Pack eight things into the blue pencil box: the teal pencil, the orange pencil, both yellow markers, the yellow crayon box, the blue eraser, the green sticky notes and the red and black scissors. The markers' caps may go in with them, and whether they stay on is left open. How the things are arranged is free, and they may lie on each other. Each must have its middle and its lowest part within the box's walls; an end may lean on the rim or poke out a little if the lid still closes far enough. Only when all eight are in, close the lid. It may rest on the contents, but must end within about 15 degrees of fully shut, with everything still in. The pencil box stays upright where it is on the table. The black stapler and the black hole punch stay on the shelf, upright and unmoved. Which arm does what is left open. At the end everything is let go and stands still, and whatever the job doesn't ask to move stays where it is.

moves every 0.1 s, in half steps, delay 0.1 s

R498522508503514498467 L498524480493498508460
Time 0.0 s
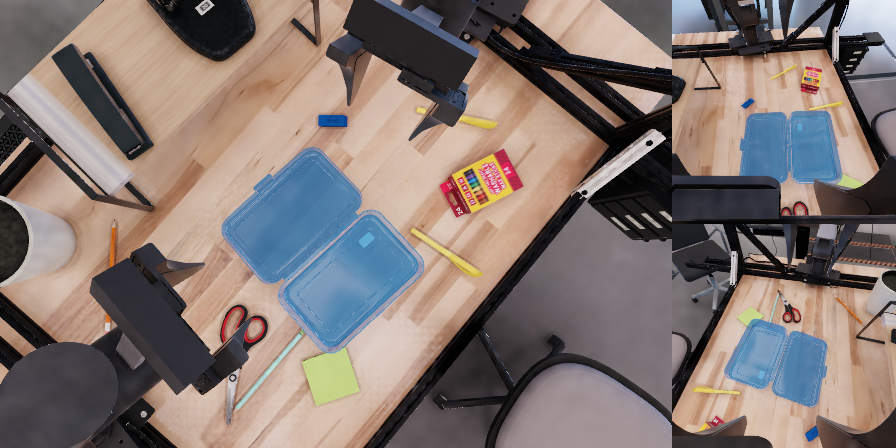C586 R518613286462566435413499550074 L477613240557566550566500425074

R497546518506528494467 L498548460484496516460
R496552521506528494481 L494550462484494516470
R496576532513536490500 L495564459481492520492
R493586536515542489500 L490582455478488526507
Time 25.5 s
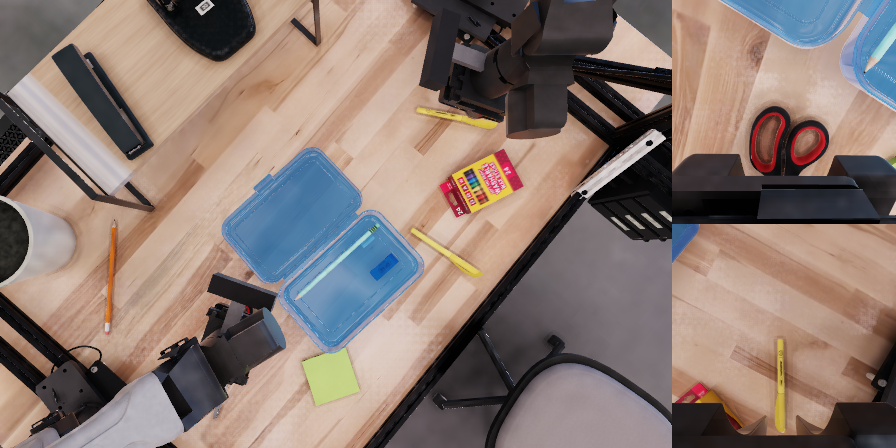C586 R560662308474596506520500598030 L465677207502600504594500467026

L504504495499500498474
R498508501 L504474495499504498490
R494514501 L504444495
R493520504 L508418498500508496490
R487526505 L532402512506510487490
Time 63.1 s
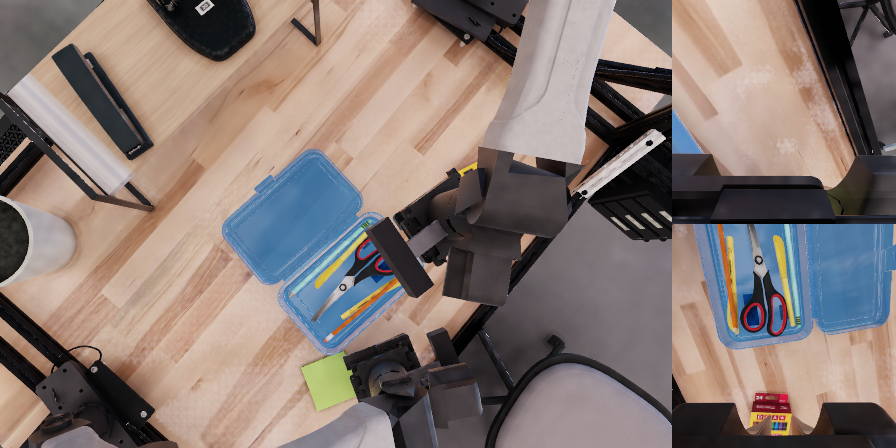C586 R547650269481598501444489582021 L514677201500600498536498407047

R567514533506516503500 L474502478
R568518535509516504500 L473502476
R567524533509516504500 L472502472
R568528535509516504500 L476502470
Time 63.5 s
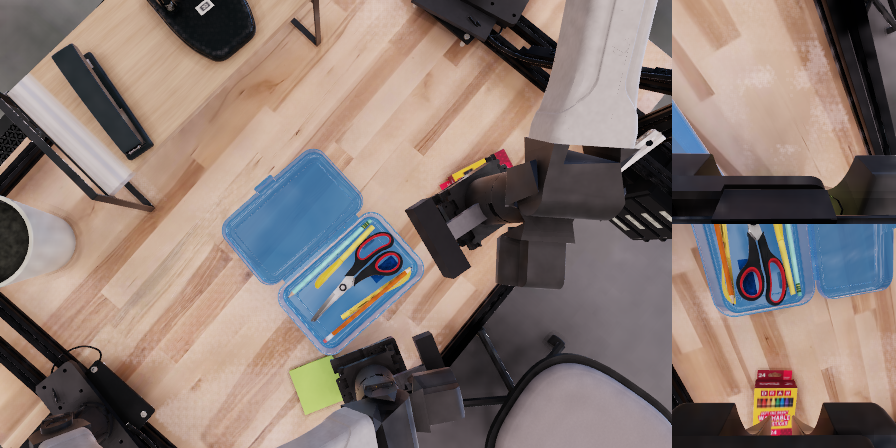C586 R558652274480598504449485585021 L509677199501600498536498407047

R565534537509516504500 L476502470
R563536533509516504500 L476502470
R562538529506516503500 L481502474
R563540526506514503500 L485502478
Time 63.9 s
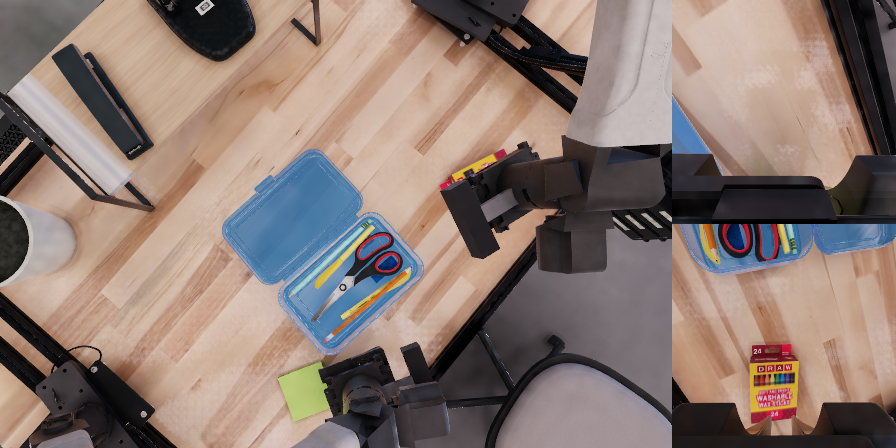C586 R569657280478597510454480587021 L505677195500600499536499407047

R542530517505512501500 L496500484
R523518508503508501500 L498500488
R510514501502506499500 L500500488
R505512504 L503498489
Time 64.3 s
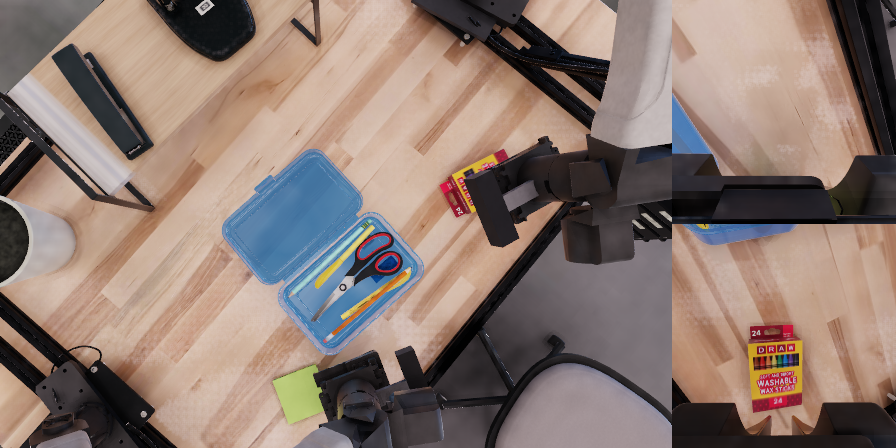C586 R574659282477597511458480588021 L504677195500600499536499407047

R505510504 L503498489
R504510502 L506498490
R504508502 L504486491
R504508502 L504474495
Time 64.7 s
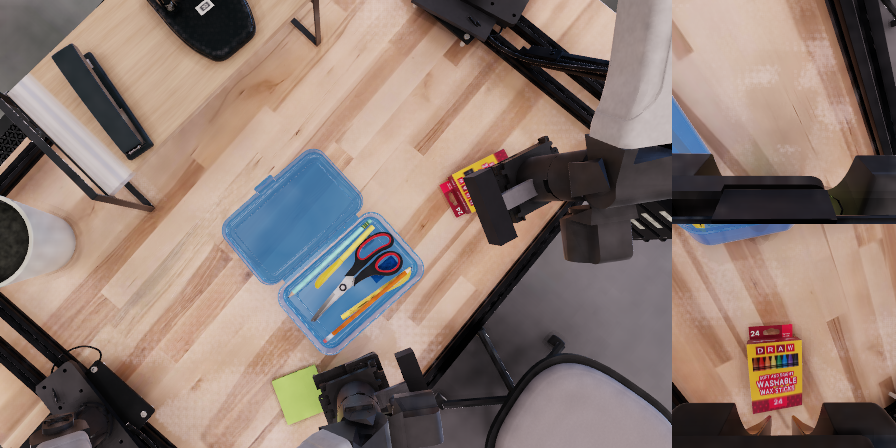C586 R574659282477597512458479589021 L504677194500600499536499407047

R504508502 L502462499
R504508502 L503452498500500496500
R503508501 L487448494495500491500
R501508502 L473450490491500489500
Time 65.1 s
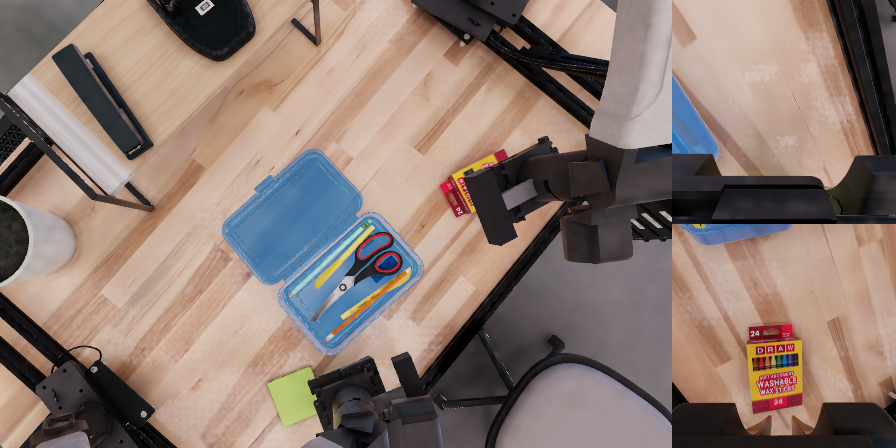C586 R574659282477597512458479589021 L501672193499600499536499407047

R501508502 L469462490491500492500
R501506502 L471474489490502494500
R501506502 L472484491490502494500
L471486494491502496500
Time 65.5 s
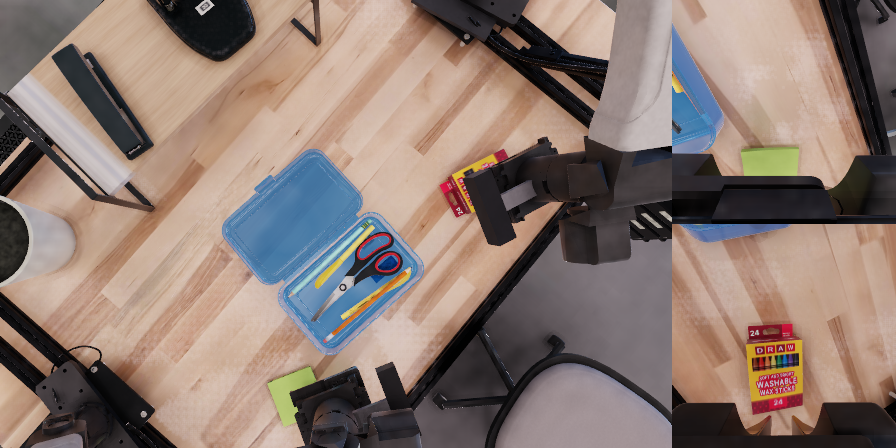C586 R575660283477597513458479588021 L495667190501600494536494407047

L480484498493500495500
L486486499493500495500
L488488500493502495500
L489490501495502496500
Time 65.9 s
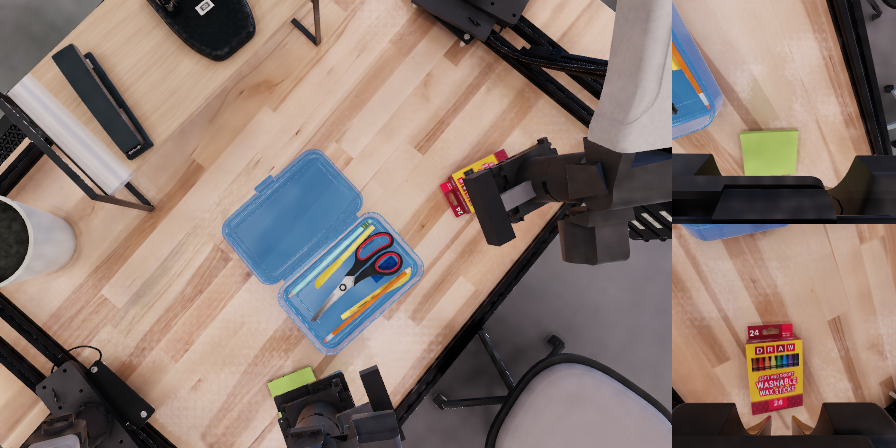C586 R575660283477597513458479588021 L491664189502600491537491407047

L489490501495502496500
L489490501495502496500
L492492502495502496500
L498494504
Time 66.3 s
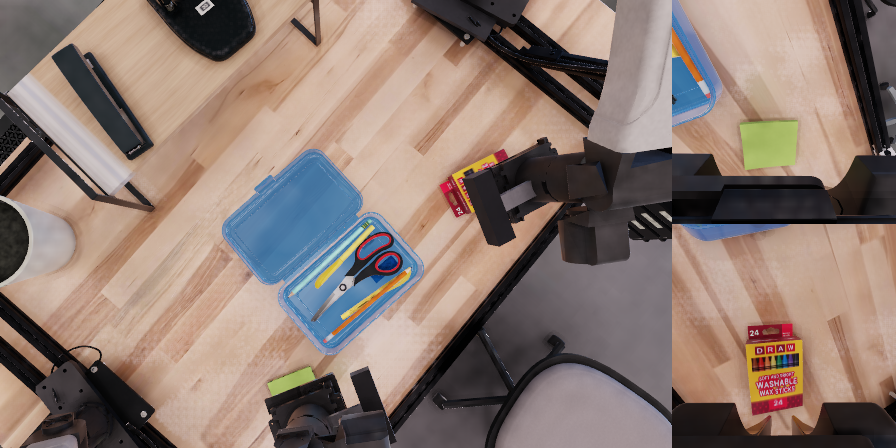C586 R575660283477597513458479588021 L488663188503599489536489408047

L503496505
L504498507
L504498507
L504498507
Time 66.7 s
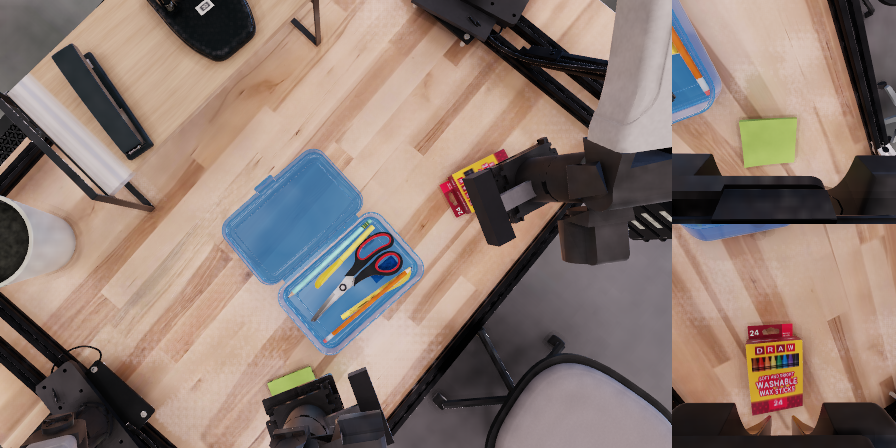C586 R575660283477597513458479588021 L488663188503599488536488408047

L503498505
L504498502
hold
hold
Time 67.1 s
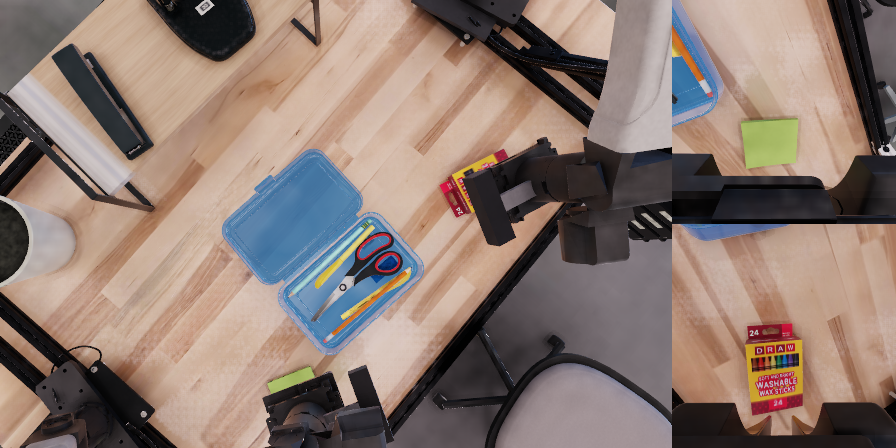C586 R575661283477597513458478588021 L488663188504599488535487407047

hold
R495504496500500500540 L504508507502498499527
R492508493500500500540 L508518514502498499527
R489512493500498500539 L505526518500498500514
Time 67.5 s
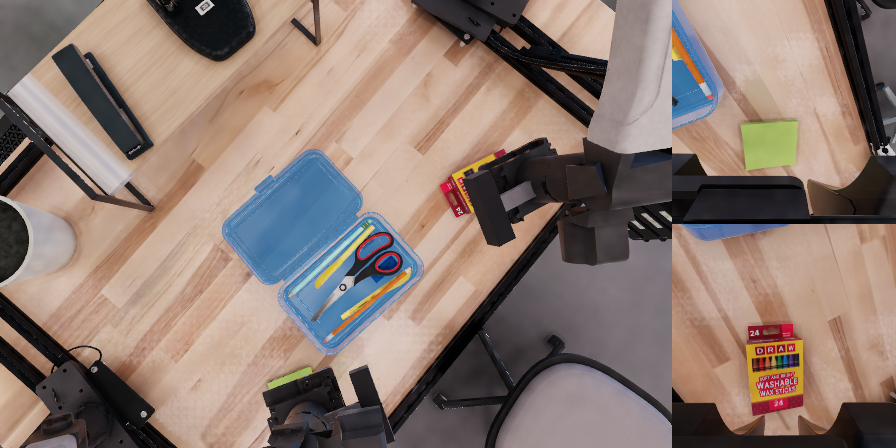C586 R575661282477597513458479588056 L490663189507599488536487407076

R486512492500500500517 L499534519
R482510492501500502505 L495542519500498507500
R481512495 L493550516499498510500
R482512492 L491556512498500513500
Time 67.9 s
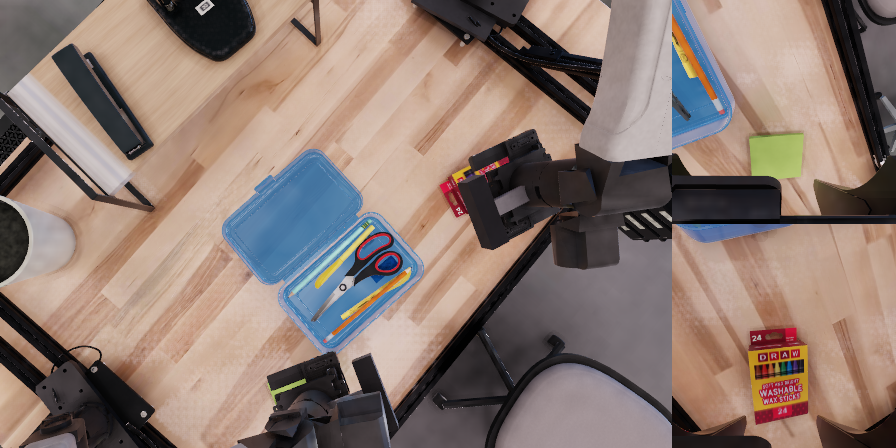C586 R573664281478597513460479589074 L492665193511599489537486408074

R481510490 L488558507498500513500
R480512493 L488558502498500513500
R480514493 L485556497498500513500
R484516496500494500500 L484550496498500513500
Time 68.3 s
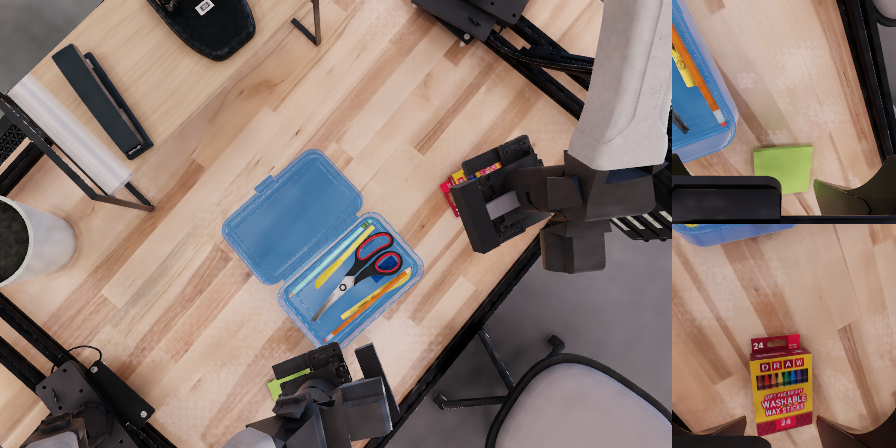C586 R572666279478597513460479589074 L493670195510599489537486408074

R484520500 L482544497498500513500
R487518505 L484536496498500513500
R488512507 L485530497497500511500
R487506510 L485528495499500510500
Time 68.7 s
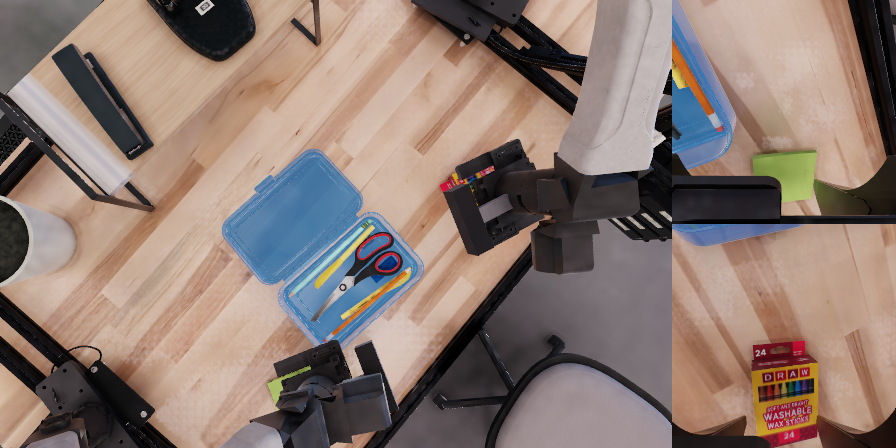C586 R571669280478597513459479589074 L493673194509599489537486408074

R485502511 L487526494499500510500
R485500511 L487524489499500510500
R486496508496498500500 L488524484499500510500
R488496502488496495500 L491522480499500510500
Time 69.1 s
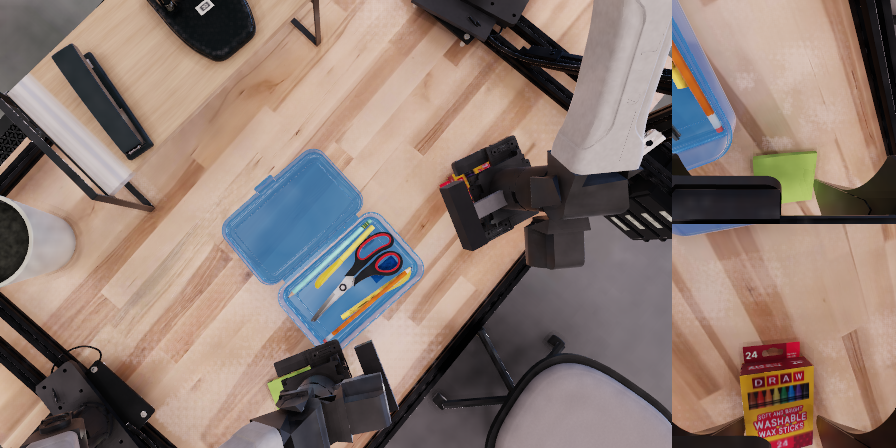C586 R570672282478597514459478588074 L493673194510599489537486408074

R486494503482494492500 L492522482499500510500
R488486502478494490500 L493522479499500510500
R489482501476492491500 L494524478499498510500
R494484497475492489500 L494522481499498510500
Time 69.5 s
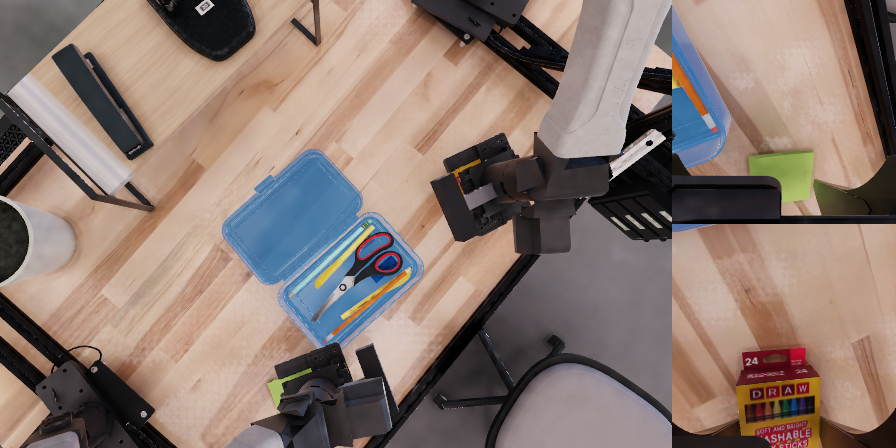C586 R569675282482598504457489590074 L493673193509599489536486408074

R495486496475492489500 L495522482499498510500
R495482496482494492500 L494522485499498510500
R496478498490494494500 L493524488499498510500
R497476495494494497500 L494524490499498510500
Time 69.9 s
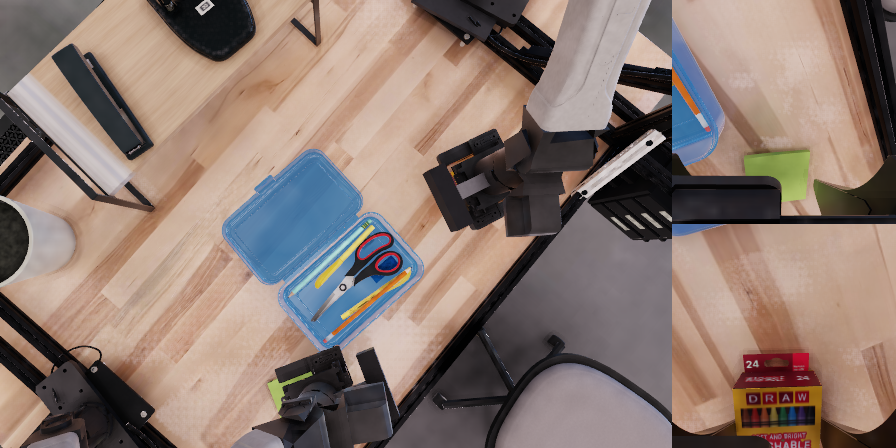C586 R569677282486599496455497589074 L493673192509599489536486408074

R496476493493496500500 L494522490499498510500
R496476493493496500500 L494522490499498510500
R496476493493498500500 L496516493500498507500
R496480493493498500500 L499510494
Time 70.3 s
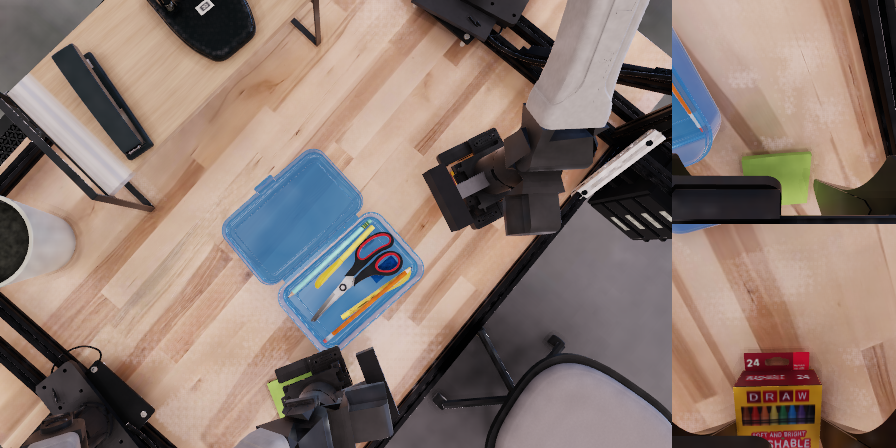C586 R569675282487599495454499589074 L493674192507599489537487408074

R495486496 L499510494
R497496499 L497510495
L497508495
L497508495
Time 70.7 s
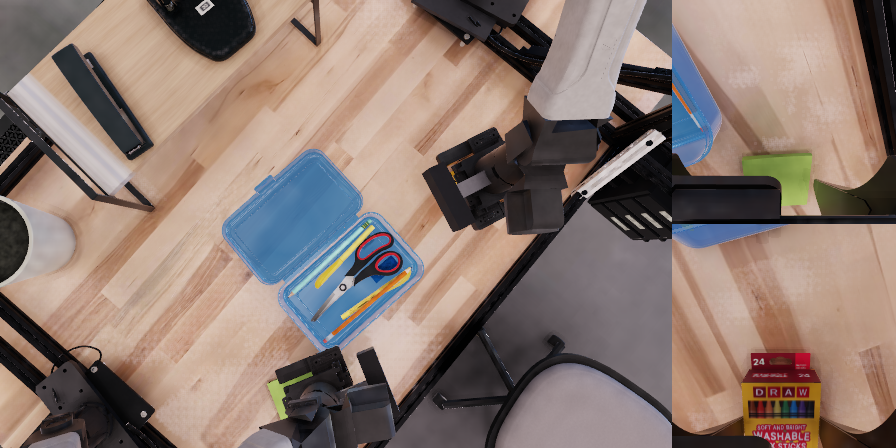C586 R568674282487599492454501589074 L493674192506599490538488408074

L497508495
L497508495
L497508495
L497508495
L497508495
R500500500500500500485 L496498493497500502469
R500500500500500500485 L496488493497500502469
L493480492501502502483
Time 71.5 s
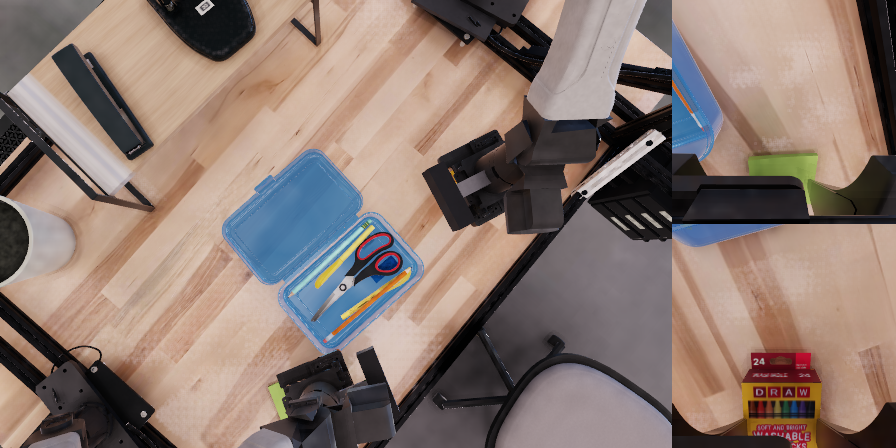C586 R568674282487599493454501589062 L492675191505599490538489408038

L495470496505502501505
L494466501515502503500
L493462508524502502500
R500470500 L502466512523500496500
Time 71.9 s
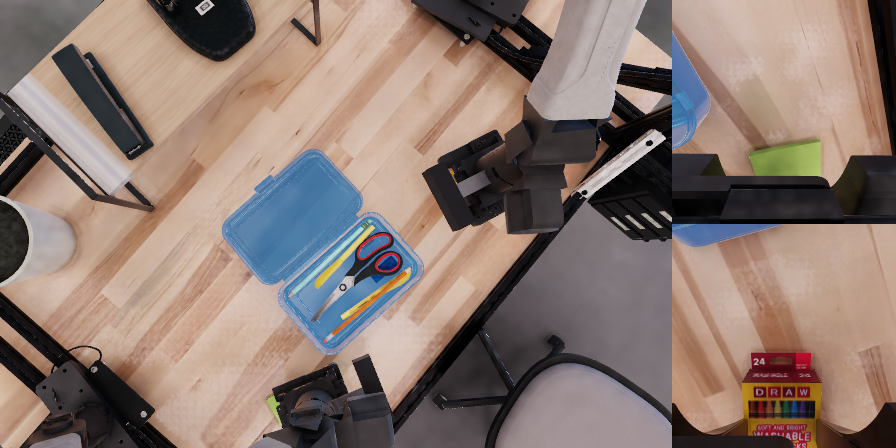C586 R568674282487599493454501589062 L488674188497600492537493407043

R500440500501498502500 L512468516517498490500
R500412493 L515468519512498489500
R495402466488494502500 L513468518509498488500
R491406452483494503500 L513468515506500487500
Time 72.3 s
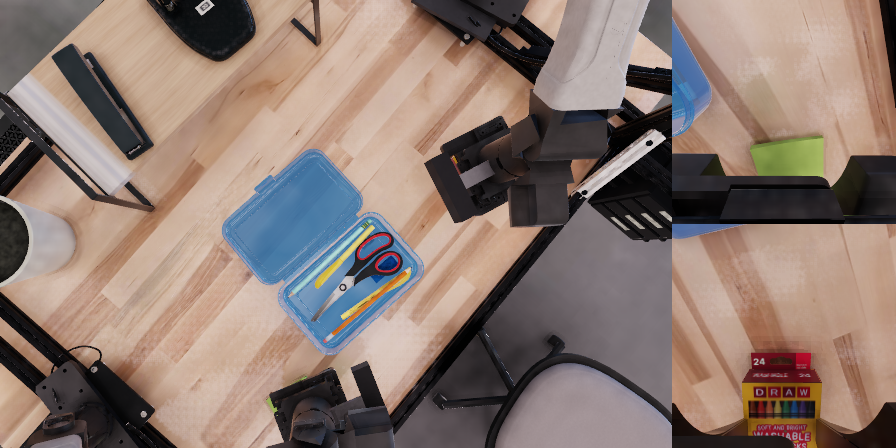C586 R568665285487599498453496588062 L488674189495600496537498407043

R470430448486492503500 L513468515506500487500
R453452442490490503500 L511472512506500490500
R437470434491488505500 L505484509
R431484431496486505500 L502496503
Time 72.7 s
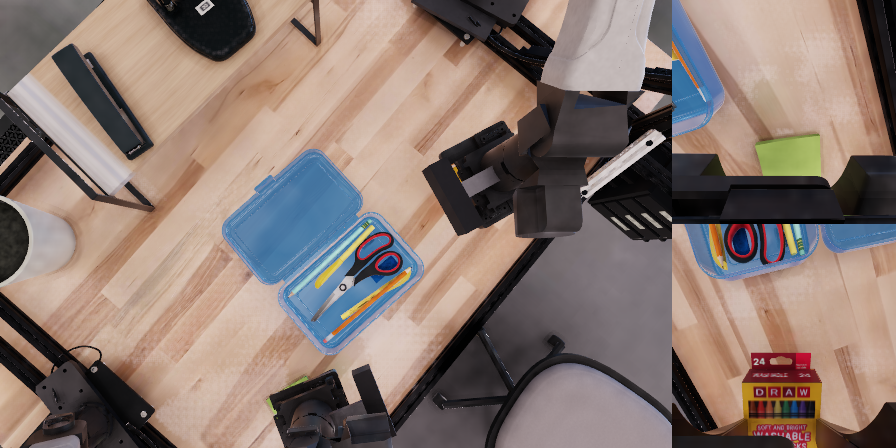C586 R562656277486599490451502587062 L489670190501600499537499407043

R432498437501484506500
R453504458503486505500
R455500457501486506500
R447498447501486506500
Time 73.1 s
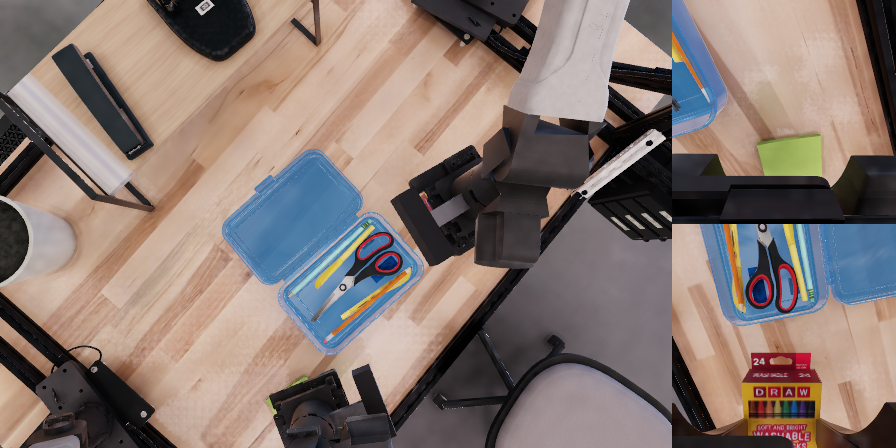C586 R553656270485598489447502585062 L489670190501600500537499407043

R432498433499486505500
R448500454500488504500
R450502457500488504500
R447502452503486505500
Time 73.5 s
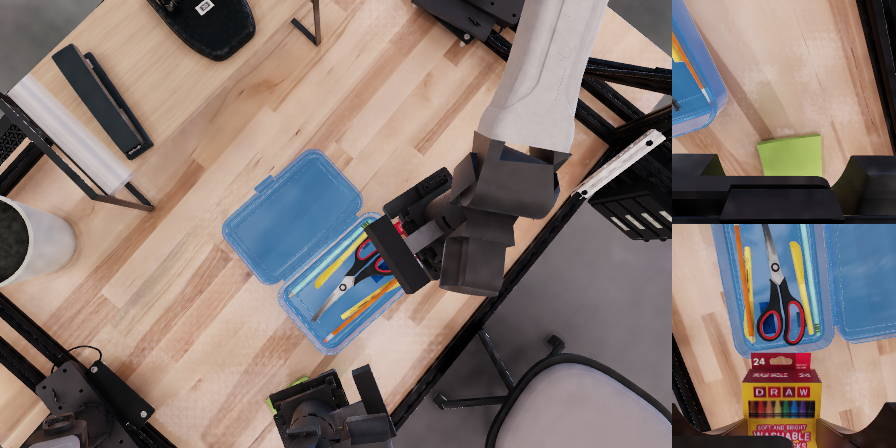C586 R544655263484598487443502582062 L489670190501600500537499407043

R434502436500486504500
R449504455500488504500
R450504457500488504500
R448502449500486504500
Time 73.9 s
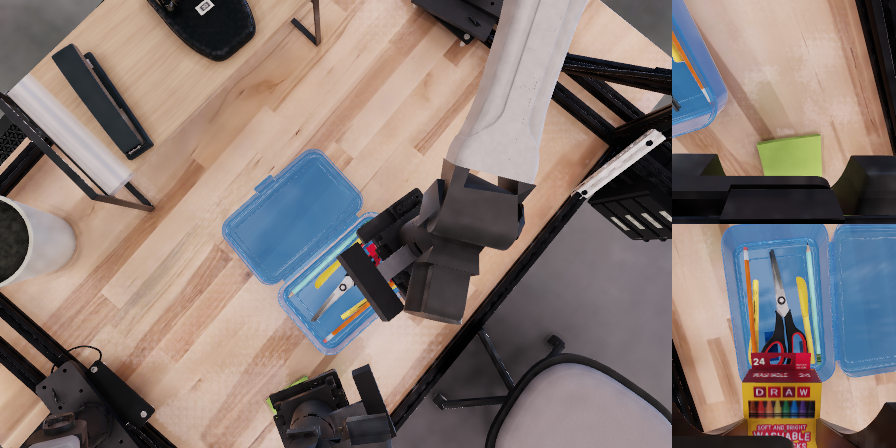C586 R535654256483597486440501580062 L489670190501600500537499407043

R436504435499486505500
R449508455499490503500
R453512462501490502500
R457512460501488502500
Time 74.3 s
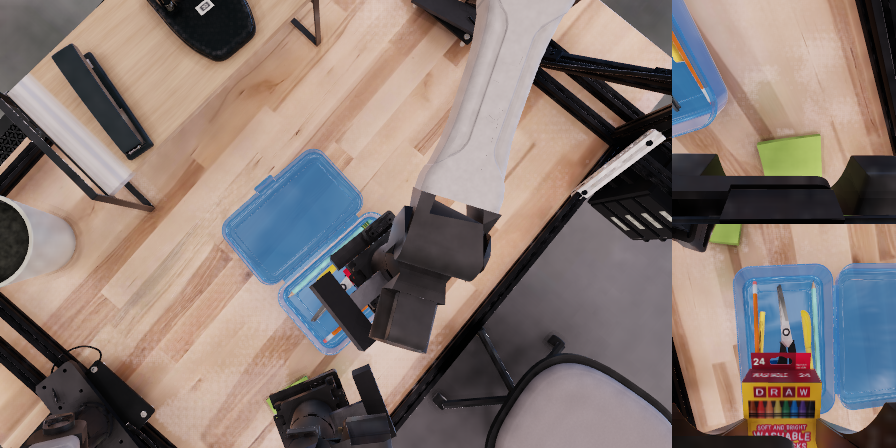C586 R526654249481597484436500577062 L489670190501600500537499407043

R468512461499490503500
R479524475501492502500
R489532485503494501500
R493544488
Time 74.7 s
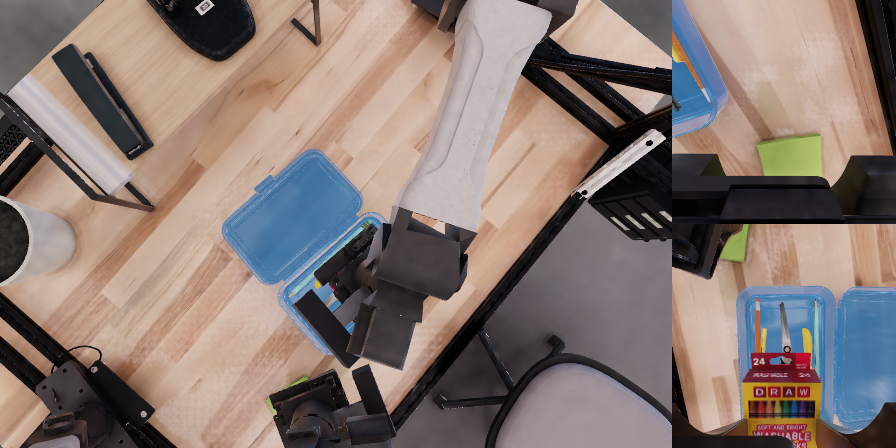C586 R522655245481597483434500575062 L489670190501600500537499407043

R493548488
R497552495
R501556506508500498500
R500550504508500498500
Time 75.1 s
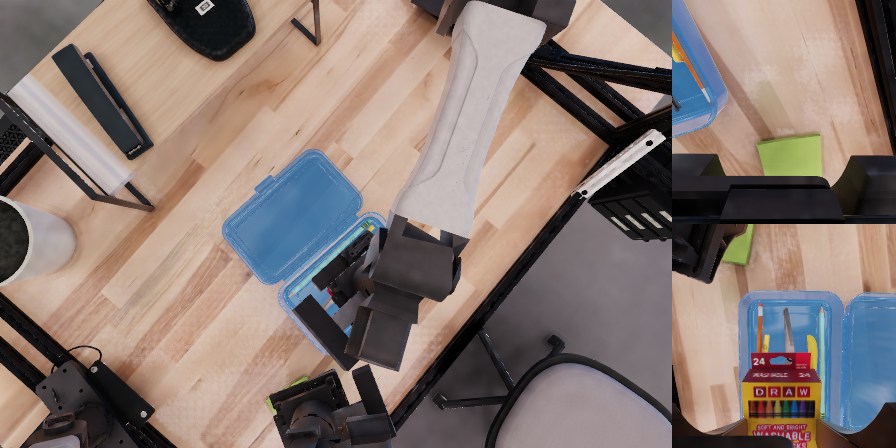C586 R521659243480596481433501574062 L489670190501600500537499407043

R499546503506500499500
R499546503
R501548506508500498500
R501546506508500498500
